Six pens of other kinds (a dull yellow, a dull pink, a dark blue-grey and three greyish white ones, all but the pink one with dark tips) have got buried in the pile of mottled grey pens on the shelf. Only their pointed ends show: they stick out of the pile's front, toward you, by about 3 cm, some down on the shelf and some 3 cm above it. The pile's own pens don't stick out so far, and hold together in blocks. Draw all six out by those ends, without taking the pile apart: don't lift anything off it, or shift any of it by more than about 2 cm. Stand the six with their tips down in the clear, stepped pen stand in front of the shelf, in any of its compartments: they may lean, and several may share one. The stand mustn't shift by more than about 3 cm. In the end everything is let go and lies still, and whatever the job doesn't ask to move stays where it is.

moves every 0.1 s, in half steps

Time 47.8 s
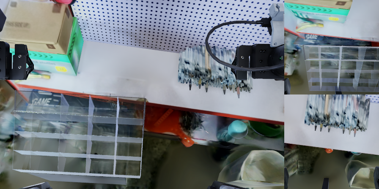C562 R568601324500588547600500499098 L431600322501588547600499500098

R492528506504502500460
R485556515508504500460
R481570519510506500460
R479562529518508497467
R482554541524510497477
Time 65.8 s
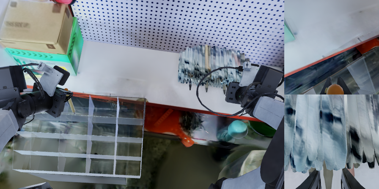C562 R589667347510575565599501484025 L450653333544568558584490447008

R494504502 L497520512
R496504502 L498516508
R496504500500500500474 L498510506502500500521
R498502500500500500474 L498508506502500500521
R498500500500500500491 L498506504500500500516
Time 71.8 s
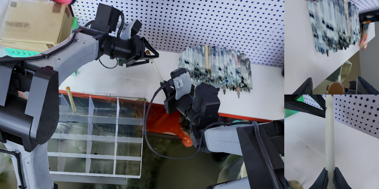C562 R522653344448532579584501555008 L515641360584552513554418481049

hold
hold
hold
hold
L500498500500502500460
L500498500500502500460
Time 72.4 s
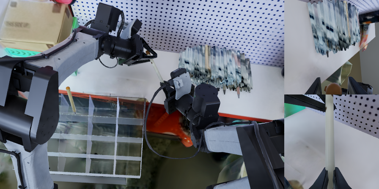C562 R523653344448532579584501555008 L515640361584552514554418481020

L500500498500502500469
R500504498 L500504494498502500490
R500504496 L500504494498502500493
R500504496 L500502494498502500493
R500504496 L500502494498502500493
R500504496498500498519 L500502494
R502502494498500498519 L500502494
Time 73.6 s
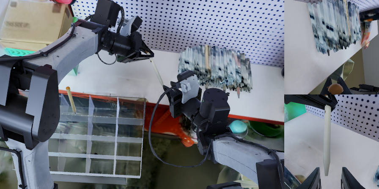C562 R526647339450531581585501552025 L514638361582555512557421478008

R535528478472526493500 L433434481531496525493
R539536482466530494500 L421434476537494526493
R539530486470530493500 L417452474533494527493
R542518492474532493500 L411470470533492529493
R544516496474534493500 L407480470534494533493
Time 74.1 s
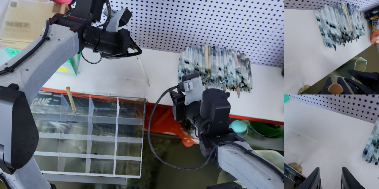C562 R532651336464546581592505538025 L502629355575562523565434464007

R540516498476532495500 L413488470529494531493
R540514500476532495500 L409482472533494531493
R542516500476534495500 L407484470535494530493
R540512500478530495500 L413488470533494531493
R540512500478532495500 L411488470535494530493
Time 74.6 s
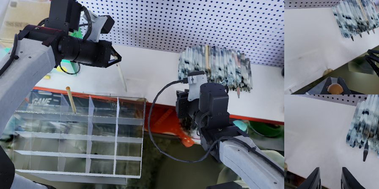C562 R538653336478557579597506523025 L489627349566567533574450456007

R542516502476534493500 L409490470538494532493
R540516502478532493500 L413494474533494531493
R540520502478532493500 L411494476537494530493
R540520502476532493500 L409496474537496530493
R536518502478530493500 L415500476535494528493
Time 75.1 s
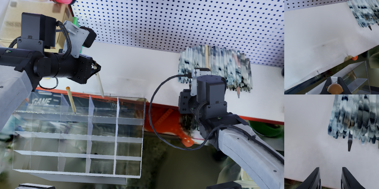C562 R544656338494569572600505504025 L473628340554570546581471449007

R534516504480530493500 L423498476533496525493
R530516503482528493500 L435500479529496521493
R526516503484526495500 L439504479525496519493
R522512503486522495500 L447502482521496515493
R520508501490520494500 L455500486519496513493
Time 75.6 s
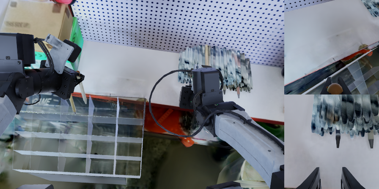C562 R548659339504576565599503490025 L463629334548570554583485446007

R516504501494514494500 L468496495516496509493
R514506505496510496500 L480494499512496507493
R512508509498508496500 L486492505510496506493
R511510514500506496500 L486492507510496504493
R511508518502506496500 L486492507510494504493
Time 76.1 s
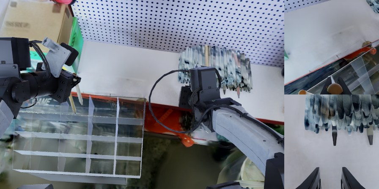C562 R548663339507579561599501487025 L461630333546569555583488445007

R511502522504506498500 L488492507510494504493
R511500526506506498500 L488492505508494502493
R511494526508504498500 L490494504506496502493
R509490522508504498500 L492498504
R509488518506504498500
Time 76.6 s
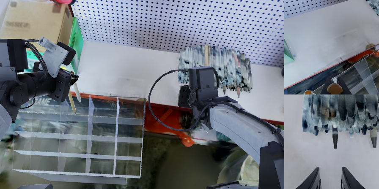C562 R548664341507579561599501487025 L460629334545567559584492446007

R509488514506504498500
R509490514506504498500
R508492510504504498500
R508492510
R506494506
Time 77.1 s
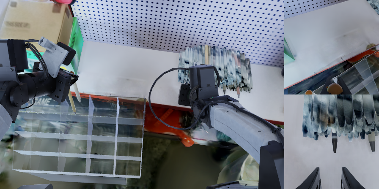C562 R549664342508578562599501486025 L459629334544567559584492446007

R504496504
hold
hold
hold
hold
R507518520 L502522498
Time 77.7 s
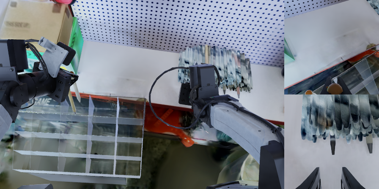C562 R549663343509578562599500485025 L459629334544567559584492446007

R512534541 L500544498
R512542551 L500562500
R504536552 L500558506
R496520544506494502500 L501554512
R494512538508494502500 L501554516506500500493
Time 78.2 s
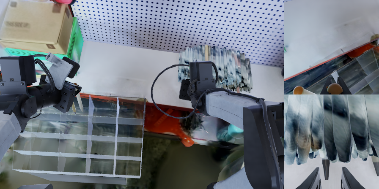C562 R553671351511579560599499483025 L459642331544569557584490447007

R493508526506494502500 L501552516
R493508520504494502500 L501546516506500500493
R493504512502494504500 L501534516508500500493
R492502506502494504500 L501528516508500500493
R494502502500494502500 L501520516506500500493
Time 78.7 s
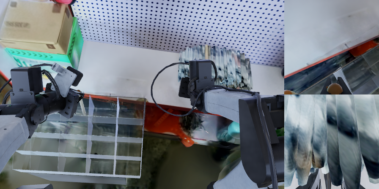C562 R553673353511578562599500483025 L459652332544569558584490447007

R494500502 L501516514
R494500502 L501510512
R494500502 L500510508
R494500502502496502474 L500508506502500500521
R494500502502498502474 L502506504500500500521
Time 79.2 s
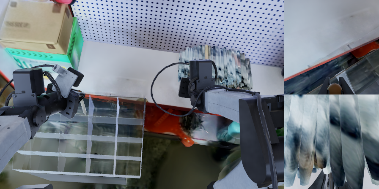C562 R552673354509578562599500485008 L459653333544568559584492447019

R496502502500498502491 L500504504500500500516
R498502500500500500494 L502504504
R498500500500500500494 L502504504
R500500500500500500494 L502506502
R497506470496504500494 L498478496
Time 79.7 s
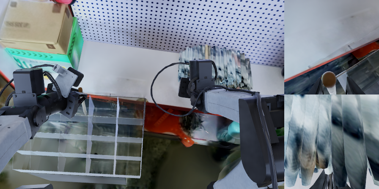C562 R552673354509578562599500485007 L459654333544567559584492447027

R495510442494506498494 L493448488
R496508412494508498494 L495424488494500494500
R495508390492508496494 L500406494492500490500
R500508410490508496494 L506432492489502488500
R502510412490508496494 L521450487479504483500
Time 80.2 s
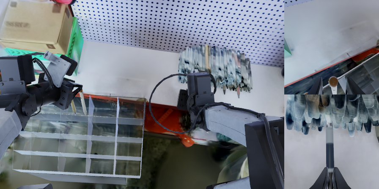C562 R550672342509577563599500485007 L458641334544567559585490448027

R504512408492508496494 L532454489473504479500
R504514418492508496494 L530458495477504481500
R506512418492508496494 L542460502477504479523
R506514418492508496494 L554468502473506475522
R506516406492508494494 L569468513469506471512
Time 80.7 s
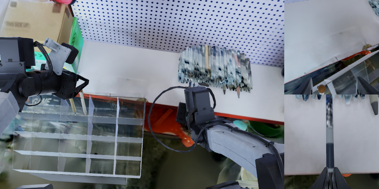C562 R549673331509577563599500485007 L461636336549570552584478450049

R508516406490506494494 L571464523471504471500
R510516417490508494494 L573470523471504471500
R513518423490508494494 L573474523469502471500
R509490438500496496494 L573478523469502469500
R508460448510484498494 L575480525469502469500
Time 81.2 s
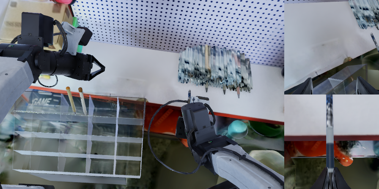C562 R547670319507576565599502487007 L474632345561569539578457455049

R499438472518474499494 L575484523469502469500
R487438487516464499494 L577484524469502469500
R476462501510460496494 L577486522471502469500
R465468516510456498494 L577488524471504471500
R448466536518454499494 L577490524471504471500
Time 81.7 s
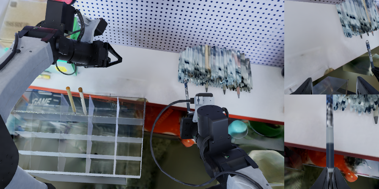C562 R544658320493565575600505505007 L486632351569566529572441463049

R438456555526454505494 L577490526471504469500
R431456569534454506494 L577494522471504469500
R429452577539454510494 L579494522473504469500
R430452581543454510494 L581498522475504469500
R432444581547456512494 L577498519477504471500
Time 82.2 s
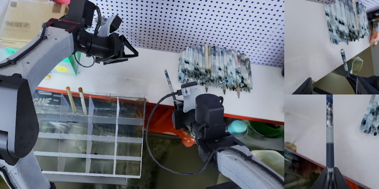C562 R533659331469557576594506533007 L499636358579559518561425476049

R445442565541466510494 L561494513483504477500
R452444554539470510494 L554494510489504482500
R458448546534474508494 L550494508495502486500
R464462542528476507494 L552496506498504490500
R469470533524478507494 L548500504500504492500
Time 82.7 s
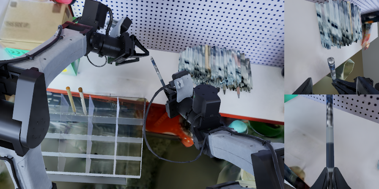C562 R525655341454543578587503549007 L508638360583554514556419481049

R475470527520482505494 L540504504500504494500
R481474517516488503494 L532502505500502494500
R486476509512492503494 L528504505
R492482502508496502494 L526506503
R496490500 L526510503
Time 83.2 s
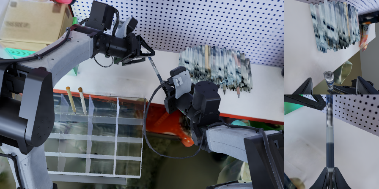C562 R523653344449536578584501554007 L512639361584552514554418481049

R496494500 L526514501
R498494500 L520512501
R498496498 L516508501
R500496500 L512504499
L510504500
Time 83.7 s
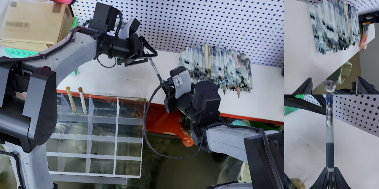C562 R522652344449536578584501555007 L514640361584552514554418481049

L510504500
L510504498
L508504500
L506500500
L502496502
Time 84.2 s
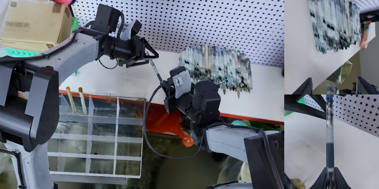C562 R522652344448535578584501555007 L515641360584552513554418481049

L500494502
L500494502
hold
hold
hold
hold
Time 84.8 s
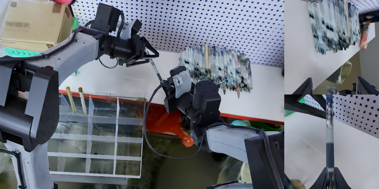C562 R522652344448535578584500555007 L515641361584552513554418481049

L500500500500500500460
L500498500500500500460
L500500500500500500469
L502498498500502500489
R500504498 L502498498500502500492
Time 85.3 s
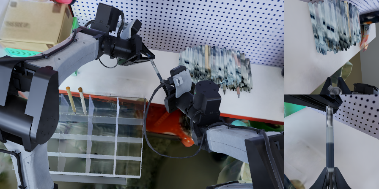C562 R522651344449535578584500555007 L515641361584552514554418481008

R500504498 L502498498500502500492
R500504498 L502500498500502500492
R502504496498500500520
R502504494498500500520
R515496475498500500515 L494492508
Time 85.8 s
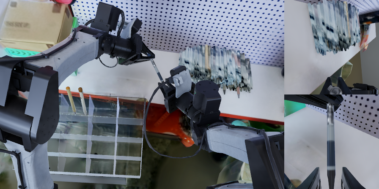C562 R523651344448535578584501555026 L515640361584553514554418480008

R526484457 L485488519
R544488450490510498500 L474464509510500510492
R552500454480520497500 L466444492521500519492
R538522466476518495500 L463452486519498519492
R547542472468526495500 L449438476529496525492
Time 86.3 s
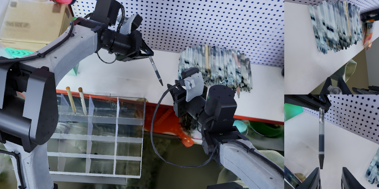C562 R529644337453535581586500550026 L513636361581557515559423475008

R559552477462532496500 L437430469537496528492
R555540483470530495500 L441446471533496525492
R560530489472532495500 L428464463531496529492
R564524495472534495500 L418482462532494533492
R554518498478530497500 L424498467525494529492
